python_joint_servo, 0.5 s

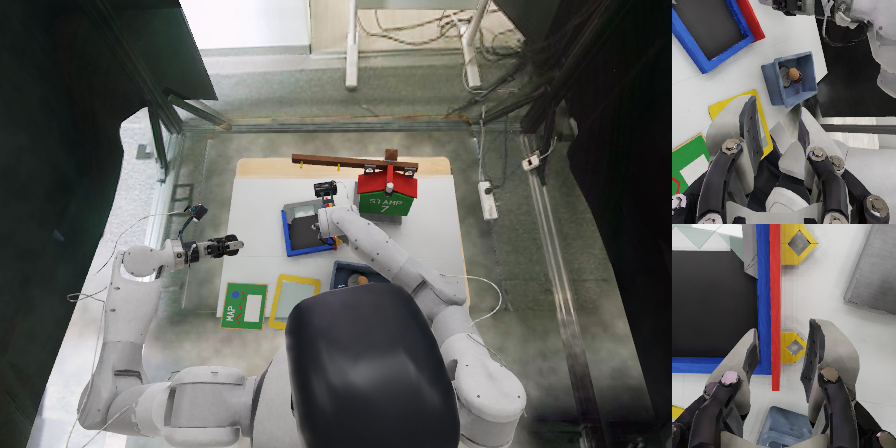R joints -41 -89 29 -65 -54 42 73, 527 35 88, 41 7 -91, 18 -98 0, 33. L joints 96 -37 -93 -92 -25 -21 -71, 392 292 239, 32 -86 -41, -30 -50 81, 27. Camera 29 17 1239, 39 1 -92, 0 -100 -1
right.servo_j([-0.716, -1.546, 0.508, -1.129, -0.939, 0.730, 1.278])
right.gripper.move(0.033)
left.servo_j([1.675, -0.638, -1.626, -1.610, -0.432, -0.363, -1.234])
left.gripper.move(0.027)

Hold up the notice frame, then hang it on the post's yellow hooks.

right.servo_j([-0.722, -1.562, 0.512, -1.103, -0.936, 0.722, 1.260])
right.gripper.move(0.032)
left.servo_j([1.677, -0.586, -1.593, -1.595, -0.485, -0.398, -1.210])
left.gripper.move(0.028)
